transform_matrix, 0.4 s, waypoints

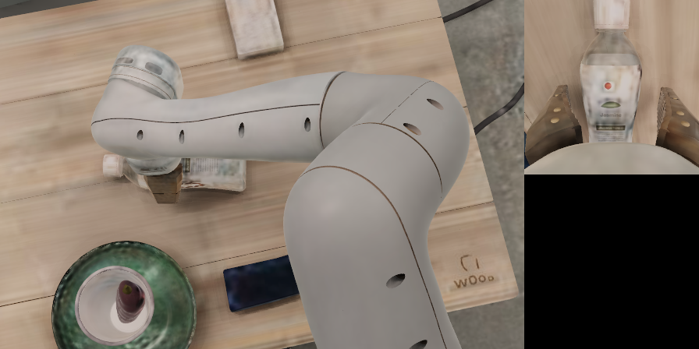R 593 42 44, 1 0 -100, 97 -25 0, 103. Camera 243 -11 1242, 24 -6 -97, -25 -97 0
matrix: 0.247 0.969 0.005 0.593 0.969 -0.247 0.003 0.042 0.004 0.004 -1.000 0.044; gripper: 0.103

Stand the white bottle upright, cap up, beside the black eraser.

matrix: 0.247 0.969 0.003 0.592 0.969 -0.247 0.004 0.042 0.005 0.002 -1.000 0.038; gripper: 0.062
